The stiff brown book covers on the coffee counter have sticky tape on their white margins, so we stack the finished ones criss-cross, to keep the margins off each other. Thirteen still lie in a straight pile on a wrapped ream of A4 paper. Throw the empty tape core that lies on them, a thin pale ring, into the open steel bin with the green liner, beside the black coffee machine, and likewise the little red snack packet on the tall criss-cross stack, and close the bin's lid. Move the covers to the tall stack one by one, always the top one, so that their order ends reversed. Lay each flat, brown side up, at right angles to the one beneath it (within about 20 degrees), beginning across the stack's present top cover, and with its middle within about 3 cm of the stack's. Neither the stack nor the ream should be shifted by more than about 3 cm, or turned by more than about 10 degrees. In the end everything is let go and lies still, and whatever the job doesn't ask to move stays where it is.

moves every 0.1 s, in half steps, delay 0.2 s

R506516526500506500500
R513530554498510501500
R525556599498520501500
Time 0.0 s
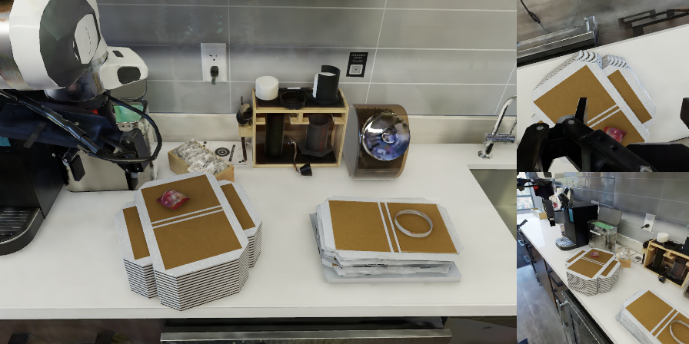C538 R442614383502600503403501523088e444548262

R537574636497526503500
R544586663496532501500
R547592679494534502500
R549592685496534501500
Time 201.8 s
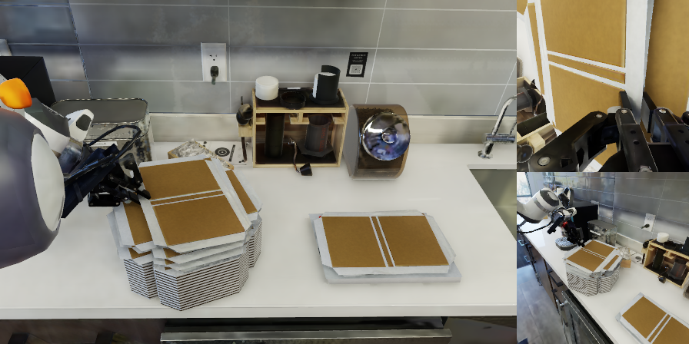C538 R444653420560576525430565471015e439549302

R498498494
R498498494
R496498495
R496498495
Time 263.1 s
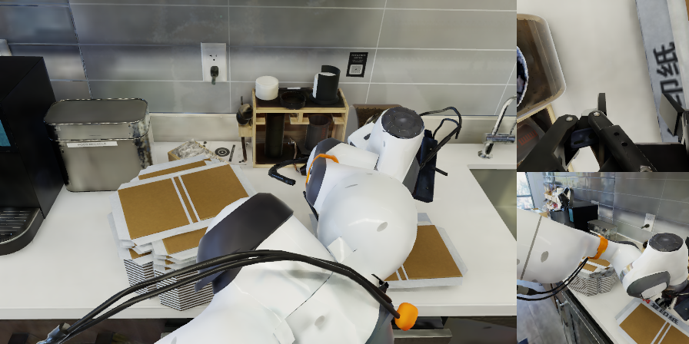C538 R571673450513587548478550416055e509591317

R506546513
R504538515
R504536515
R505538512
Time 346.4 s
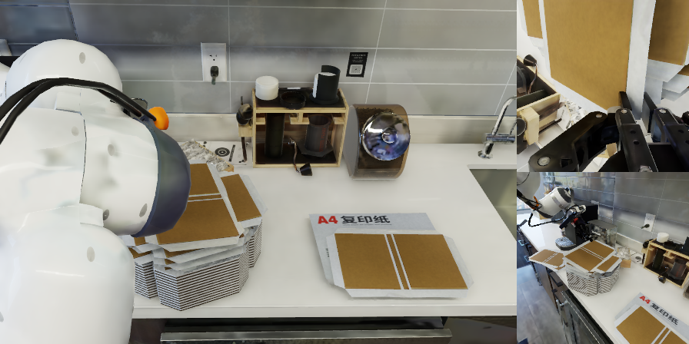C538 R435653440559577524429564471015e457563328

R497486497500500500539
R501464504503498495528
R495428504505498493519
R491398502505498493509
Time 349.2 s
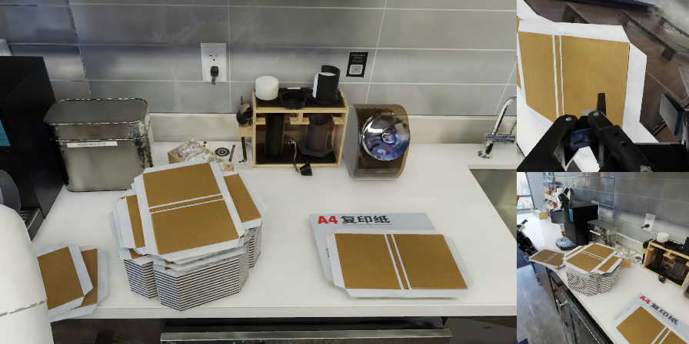C538 R347691367561572532439569461056e409582335

R499500543513496503500
R492488538513494503500
R487480531512494505500
R484476531512494505500
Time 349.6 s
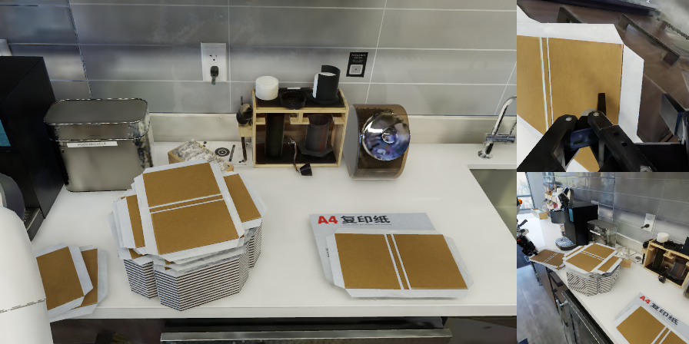C538 R350697369563571530439570462056e408585337

R487476531513494503500
R488476533513492503500
R490476526510494502500
R496480517507496502500
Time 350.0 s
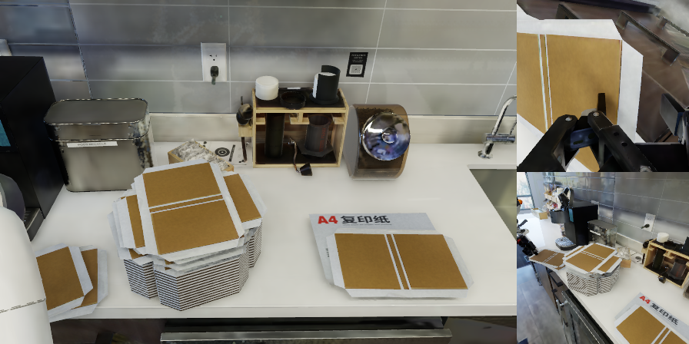C538 R350697370562572532439570463056e408585337

R499484508
R501490504
R503496500
R505502496
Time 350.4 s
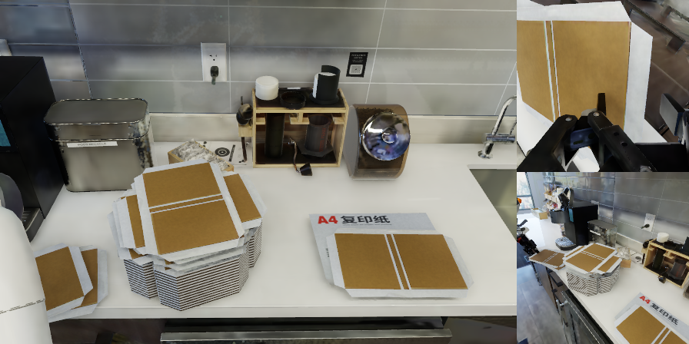C538 R348695373561571535439570464056e408584337

R505504496
R505504496
R504502499
hold
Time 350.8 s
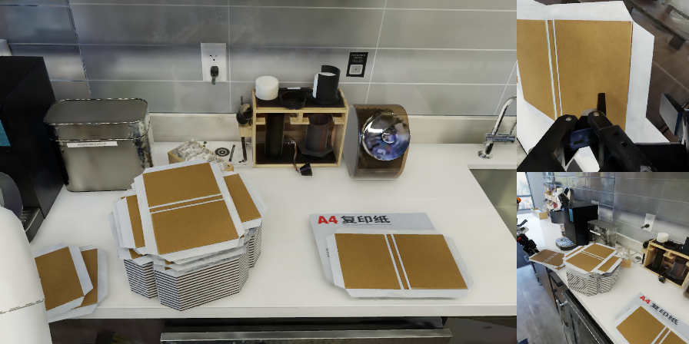C538 R348695373561571536439570464056e408583336

hold
hold
hold
hold
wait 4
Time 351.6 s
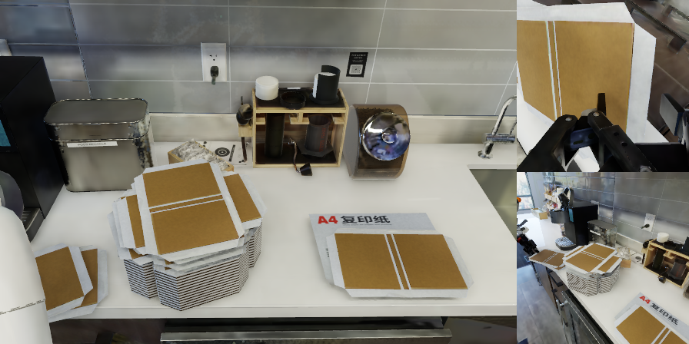C538 R349695373561571536439570464056e408583336

R500500500500500500460
R501500502500500500460
R501500502500500500460
R501500502500500500460
R501500502500500500469
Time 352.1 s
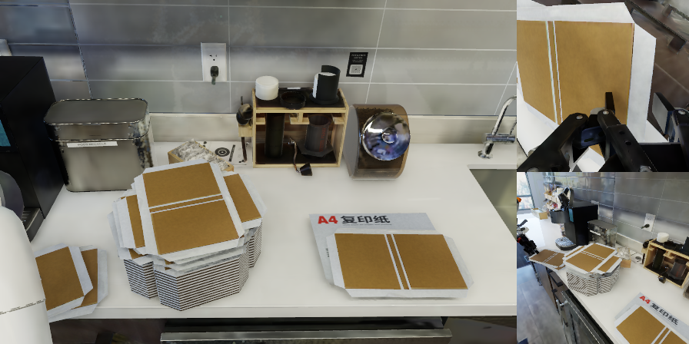C538 R349695373561571536439570464037e408583336

R501500502500500500479
R500482500500500500479
R502462499499500498479
R503428500
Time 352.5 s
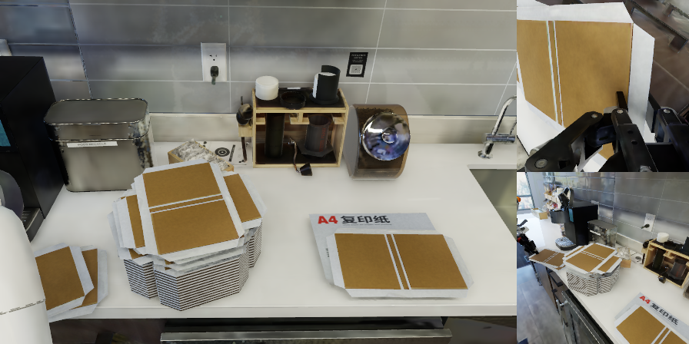C538 R349694374561571536439571464021e409582336

R506396498
R518366500496502498481
R530348501494502499483
R546338509494502499486e558404429
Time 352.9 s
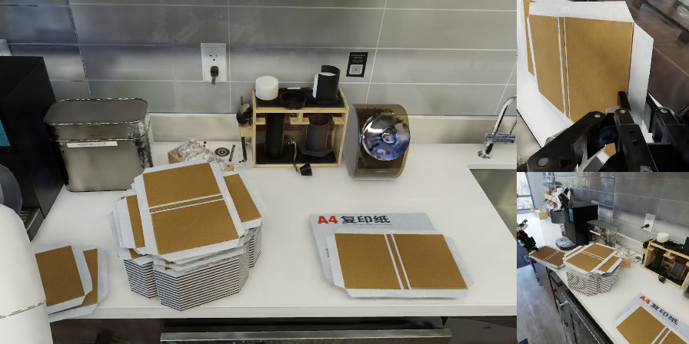C538 R349685375561570538439571465016e411578333

R561338514494502499488e563402416
R576342523496502498490
R584348526496500498492
R564350515494500499494
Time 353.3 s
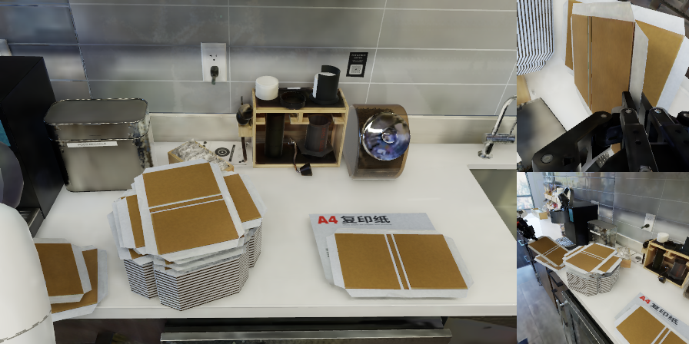C538 R354662379561570537439571465008e418567325

R538350502494498502500
R515344490494498502500
R500336484495498504500
R496330483493500504497
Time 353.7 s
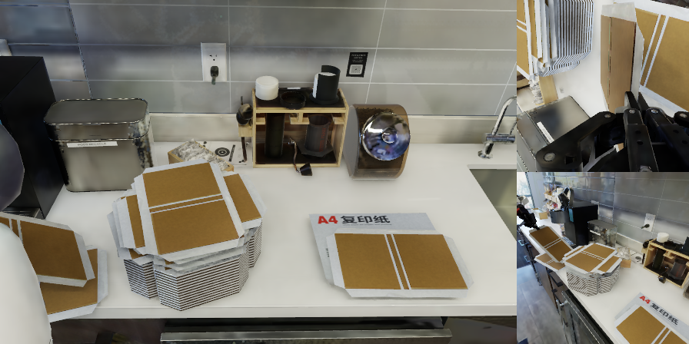C538 R363640384561570537439571466003e426556313

R496328483491502502497
R515336493490504503497
R533344502488504505497e505488462
R580388522488508505497e517480439
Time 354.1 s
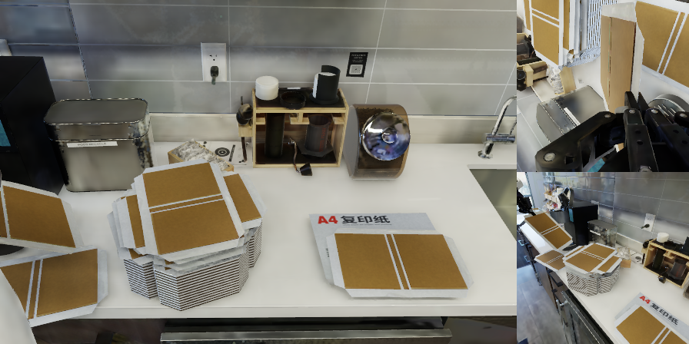C538 R363616383560570539439571466003e427552303

R621426540488512505497
R651460551491514502497
R663480559494512502497
R667492554496510501497
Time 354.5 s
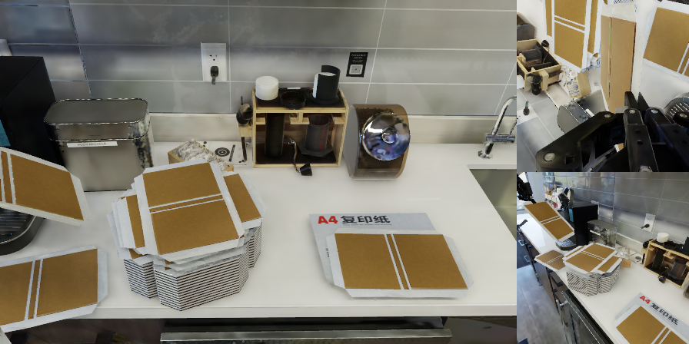C538 R374600388560572534436569467003e429549296

R663496547497508500497
R658498540497506500497
R653498537497506500497
R650502537496504501497
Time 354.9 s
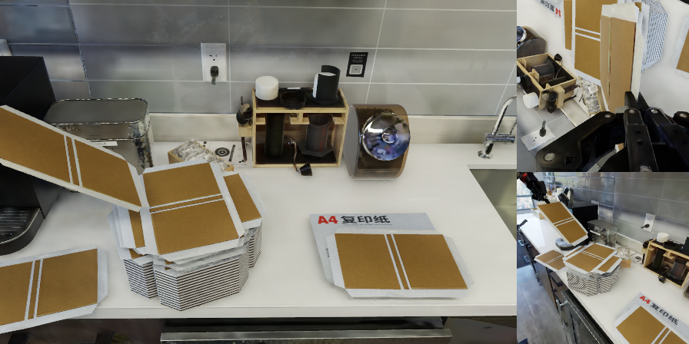C538 R399598399562573530434569470003e432547286

R646504538496504501497
R644506542496504501497
R642506543497504503497
R640506547497504503497
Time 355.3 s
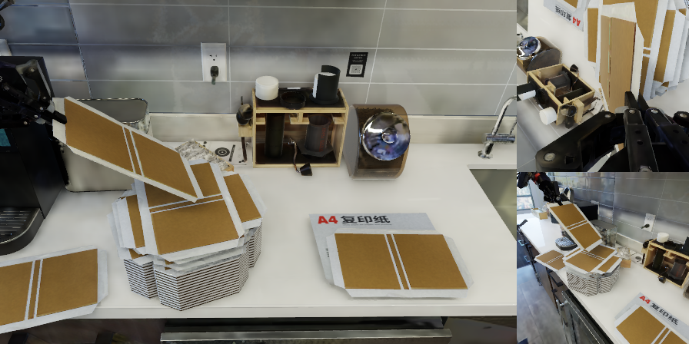C538 R423598407564572527433569473003e433547280

R640506550
R608526540497502500497
R576548533
R517572514
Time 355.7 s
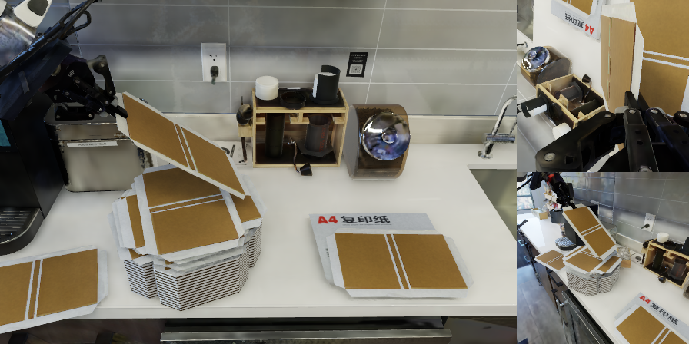C538 R446599413563573525431568476003e435546280

R473586502
R440596490
R425600484
R421606483
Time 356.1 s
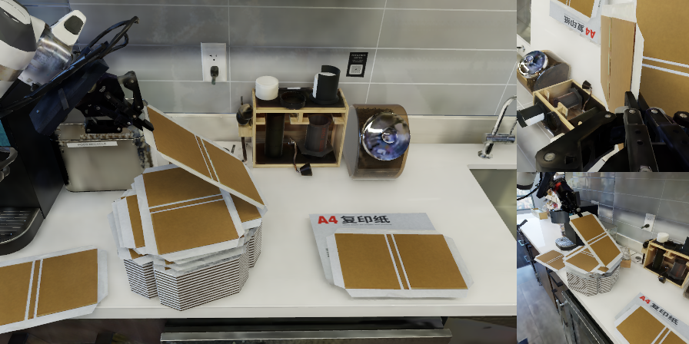C538 R452608415563574524431568475003e436546282

R422614484
R426626486
R430636488
R438636491495500507495
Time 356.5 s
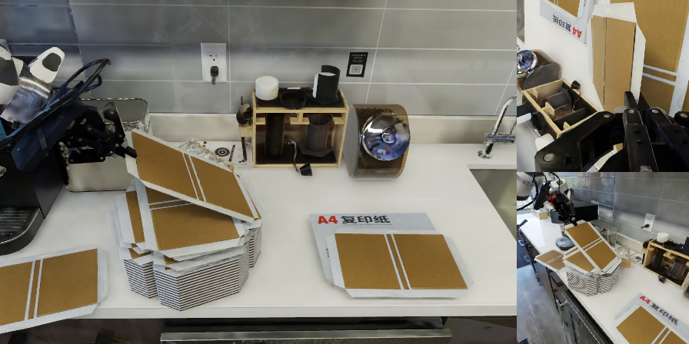C538 R443620411565571525433570475005e435546282

R446634495495502507494
R457620499495502507493
R463610502496504508492
R467594504496504508491
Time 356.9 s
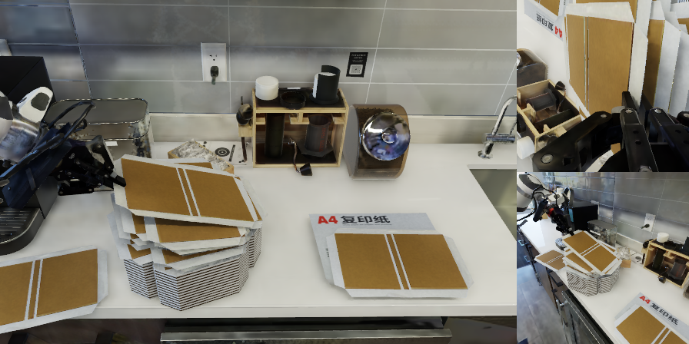C538 R437636409566571526434571475009e435547286

R470580504496502508490
R473570505498502507489
R473564505498502507488
R474552503497502505490
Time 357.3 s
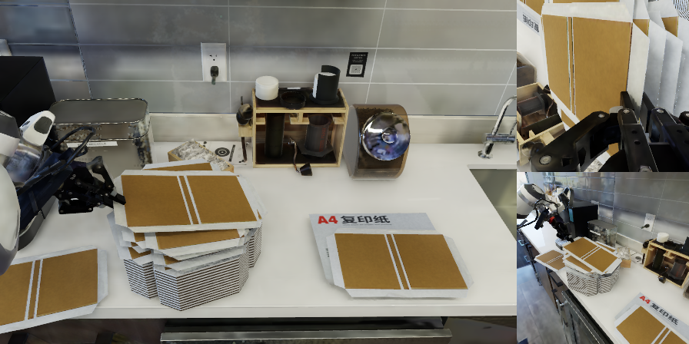C538 R435646408566571525433570475012e436547292

R475544505497502505490
R475536505497502505490
R478532505498502507490
R478528505498502507490
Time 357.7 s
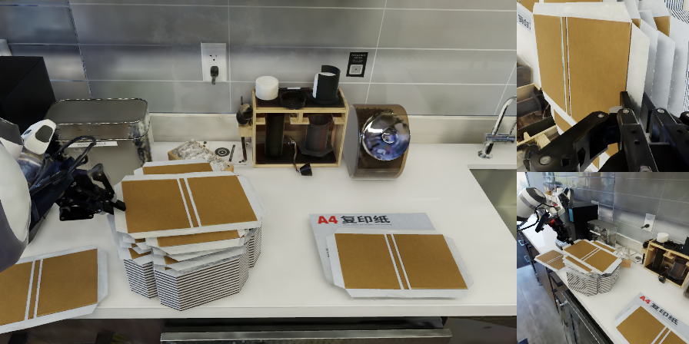C538 R435649408566571525434570475013e437548294

R478528505498502507490
R478526505497500505490
R481518505
R484510506
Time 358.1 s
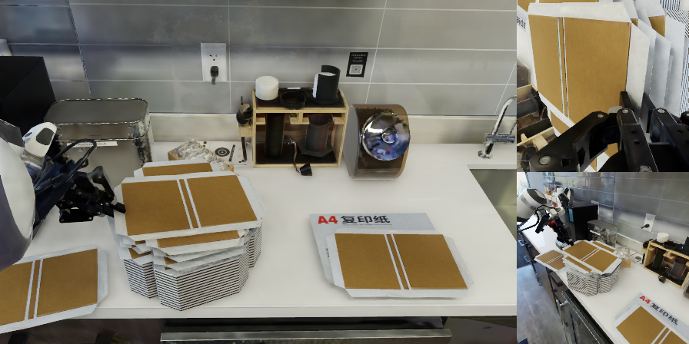C538 R434651408565572524433570475014e437548295

R489500506
R493496504
R496492501
R498492501
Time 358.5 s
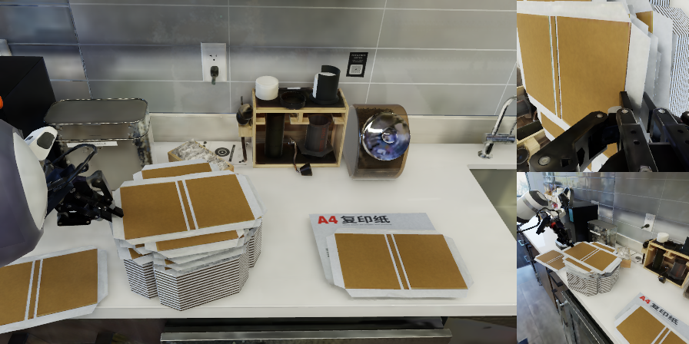C538 R432654409564573524431568475014e438548298

R502492499
R504494499
R506494498
R506494498
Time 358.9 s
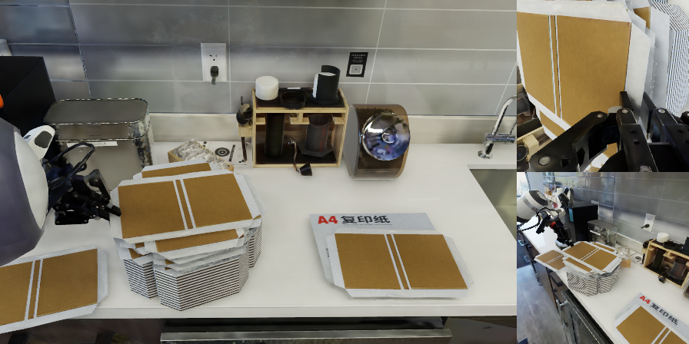C538 R431654409564573524431568474014e438548298

R506494498
R506494498
R506494498
R506494498500500500540
R506492498500500500540
R503484497500502500540
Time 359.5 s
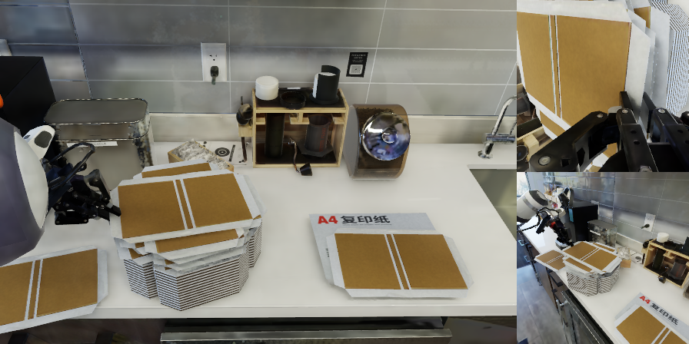C538 R431654409564573524431568474015e438548298

R502474496500502500529
R495446494502502499520
R491422492500502497510
R453422474
